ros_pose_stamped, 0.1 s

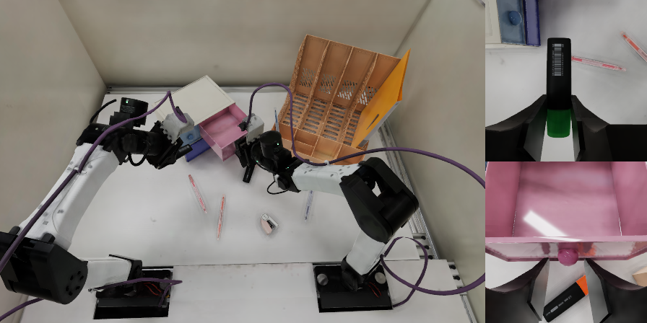R 392 -6 109, 74 56 -37, 60 -80 0, 40. L 308 199 201, 43 -45 -79, -80 -59 -10, 27. Camera -109 11 856, 52 -2 -86, -2 -100 1
right_pose: {position: {x: 0.3919, y: -0.0064, z: 0.1091}, orientation: {x: -0.785, y: -0.263, z: -0.531, w: 0.180}}
right_gripper: {position: 0.0400}
left_pose: {position: {x: 0.3078, y: 0.1988, z: 0.2015}, orientation: {x: 0.836, y: -0.440, z: 0.311, w: 0.103}}
left_gripper: {position: 0.0270}

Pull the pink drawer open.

right_pose: {position: {x: 0.3845, y: -0.0086, z: 0.1118}, orientation: {x: -0.782, y: -0.263, z: -0.536, w: 0.180}}
left_pose: {position: {x: 0.3078, y: 0.1989, z: 0.2016}, orientation: {x: 0.836, y: -0.440, z: 0.311, w: 0.103}}
left_gripper: {position: 0.0000}
